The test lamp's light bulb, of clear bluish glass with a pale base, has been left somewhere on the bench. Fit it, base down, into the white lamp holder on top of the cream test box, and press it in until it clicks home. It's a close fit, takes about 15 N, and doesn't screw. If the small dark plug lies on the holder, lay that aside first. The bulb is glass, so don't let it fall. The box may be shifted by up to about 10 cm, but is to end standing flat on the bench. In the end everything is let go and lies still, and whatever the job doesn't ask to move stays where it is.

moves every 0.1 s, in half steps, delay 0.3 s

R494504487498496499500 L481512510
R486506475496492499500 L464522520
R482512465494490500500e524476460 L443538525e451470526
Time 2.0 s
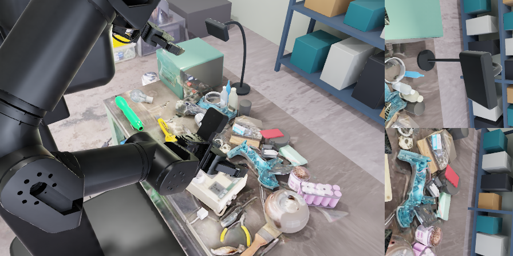C543 R534664396561558553566499425095e443574314 L495637505575557532541498409095e373588443

R480512464494490500500e528476457 L437540523e444462534
R481512467494488500500 L432546520
R478514468495488502500 L434546515
R483512467496490500500 L438544510500502504500
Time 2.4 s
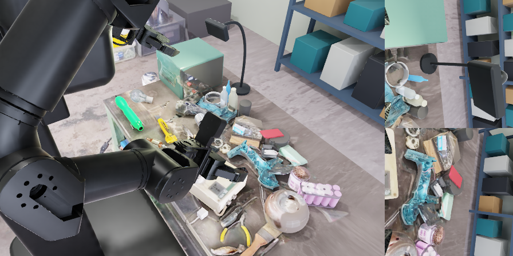C543 R532665391559559555570496429095e445572310 L487642509576556532541497409095e368584445

R485510468494490500500 L441542509502504505500e460466530
R482510469494490500500 L443540508504506506500e461466538
R486508471494488500500 L442542505503510510500
R486510471494488500500 L446540500501510509500
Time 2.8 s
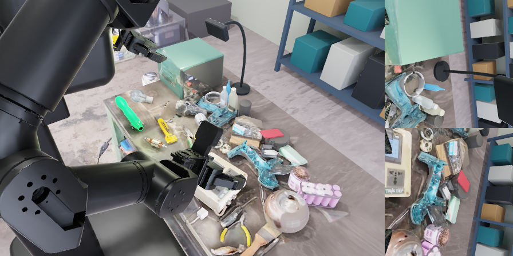C543 R528667386554561558575495435095e448568305 L476650512576557532540499408095e361579447

R488508471494490498500 L450534508504508506500
R487510473494490500500 L450536506503508508500
R487510473496490500500 L450536506503508508500
R491506475496490500500 L455532506505508509500
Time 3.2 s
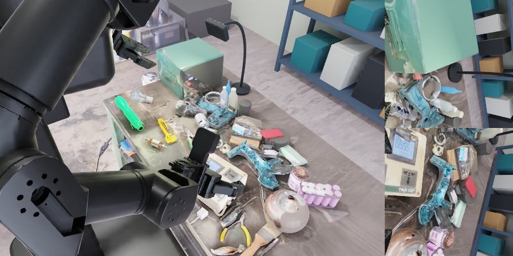C543 R526668381551562560580492441095e449565302 L466657512575559528533503406095e356574452

R489508474494490500500 L454534503503508508500
R489506479494488500500 L458530503503510508500
R489508479494488500500 L459530505503510508500
R491506479494490498500 L464528503503508508500
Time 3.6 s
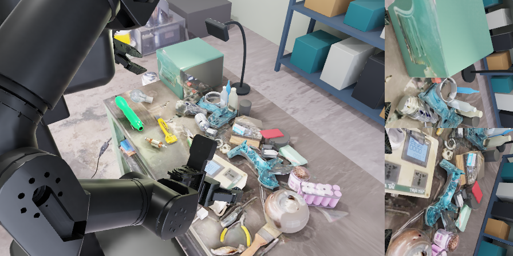C543 R524669377547564561584490446095e451563299 L458663513574562525527507404095e354571454

R490506481494490498500 L463528502503508508500
R490506481496490500500 L465526501502510507500
R492504482496490500500 L467526502502508507500
R494504483494490500500 L471524504503508508500
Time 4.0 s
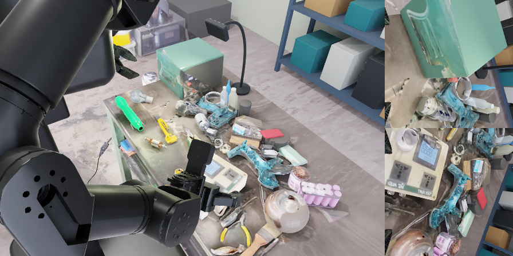C543 R522671373543566562587487453095e453561297 L451669514572565522521510403095e353570457

R492506486494488500500 L471522502502510507500
R494504487496488500500 L475522499502510507500
R494504487496490499500 L476522501502508507500
R495504485494490498500 L481520499502508507500
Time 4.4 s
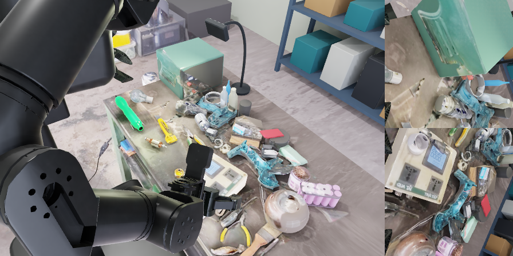C543 R520671371538568563591486460095e455559295 L445673514571568519514512402095e352569459

R492504486494488500500 L482518502502510507500
R494504487492484499500 L486516499502510507500
R496504488492482499500 L487516501502508507500
R498502493494488500500 L489514500500508506500
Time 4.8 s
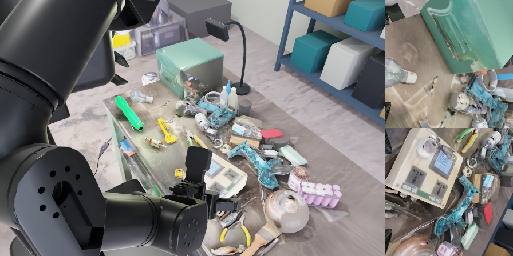C543 R519672369534569564593484467095e458557294 L440677514568572515507514401095e352569462

R500500496 L489514500500508506500
L493508502500506504500
L494510500500506504500
L492512499500508504500
